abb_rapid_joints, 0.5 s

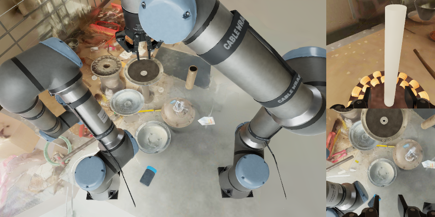R joints -15 -92 -53 -123 86 64, 262 92 553, 7 1 -100, 18 -98 1, 30. L joints -43 -121 -137 40 81 11, 520 600 70, 65 45 -61, 53 -84 -5, 50. Camera -181 44 973, 52 -2 -85, -1 -100 1
T_ROB_R: MoveAbsJ [-14.8,-92.5,-53.2,-122.6,86.2,64.4], vmax, fine, tool0;
T_ROB_R: g_MoveTo 29.8;
T_ROB_L: MoveAbsJ [-43.3,-120.7,-137.1,39.7,80.5,11.1], vmax, fine, tool0;
T_ROB_L: g_MoveTo 50.1;

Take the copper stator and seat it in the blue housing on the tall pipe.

T_ROB_R: g_MoveTo 29.5;
T_ROB_L: MoveAbsJ [-43.5,-122.5,-135.9,41.0,80.6,11.1], vmax, fine, tool0;
T_ROB_L: g_MoveTo 8.9;
